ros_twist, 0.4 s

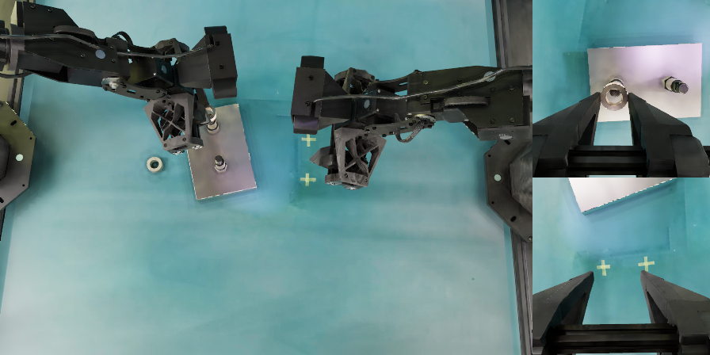R 23 -82 133, 3 42 -91, 100 -8 -1, 44. L 73 89 104, 8 -41 -91, -98 -20 0, 24. Camera -181 4 786, 22 -2 -97, 3 -100 3

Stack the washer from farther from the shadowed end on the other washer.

right_twist: {linear: {x: 0.000, y: 0.000, z: 0.000}, angular: {x: 0.00, y: 0.00, z: 0.00}}
right_gripper: {position: 0.044}
left_twist: {linear: {x: -0.091, y: 0.099, z: -0.027}, angular: {x: 0.01, y: 0.00, z: -0.22}}
left_gripper: {position: 0.013}
